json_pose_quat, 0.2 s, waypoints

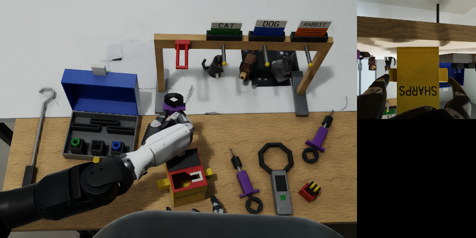R 308 8 51, 90 27 -34, -28 96 0, 87, tips 5 84 162, 3 185 171, 0 109 113, -18 110 112, -34 114 112. L 472 59 165, 94 1 -34, 1 -100 1, 22, tips 15 95 167, 16 141 173, 13 100 115, 31 105 113, 47 106 109. Camera 103 25 872, 45 3 -89, 7 -100 0
{"right": {"position": [0.308, 0.008, 0.051], "rotation": [0.568, -0.116, 0.811, 0.083], "gripper": 0.087, "thumb": [0.005, 0.084, 0.162], "index": [0.003, 0.185, 0.171], "middle": [0.000, 0.109, 0.113], "ring": [-0.018, 0.110, 0.112], "little": [-0.034, 0.114, 0.112]}, "left": {"position": [0.472, 0.059, 0.165], "rotation": [0.001, -0.820, -0.007, -0.573], "gripper": 0.022, "thumb": [0.015, 0.095, 0.167], "index": [0.016, 0.141, 0.173], "middle": [0.013, 0.100, 0.115], "ring": [0.031, 0.105, 0.113], "little": [0.047, 0.106, 0.109]}}

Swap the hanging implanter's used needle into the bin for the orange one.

{"right": {"rotation": [0.571, -0.114, 0.809, 0.083], "gripper": 0.092, "thumb": [0.005, 0.085, 0.162], "index": [0.003, 0.185, 0.172]}, "left": {"position": [0.487, -0.011, 0.185], "rotation": [-0.003, -0.813, 0.016, -0.583], "gripper": 0.000}}
